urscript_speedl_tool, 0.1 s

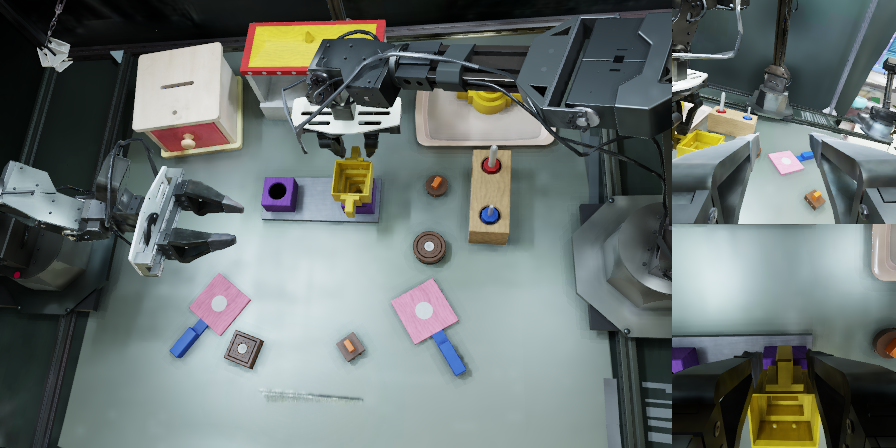R -112 766 404, -1 100 1, 99 1 -12, 31. L -255 643 252, 100 0 -8, -8 -26 -96, 41. Camera 854, -17 92 35, 98 18 0

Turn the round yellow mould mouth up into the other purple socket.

speedl(in_tool([0.001, 0.003, -0.055, 0.00, 0.00, 0.00]), a=5) # right
rq_move(128) # right
speedl(in_tool([0.000, 0.000, 0.000, 0.00, 0.00, 0.00]), a=5) # left
rq_move(92) # left
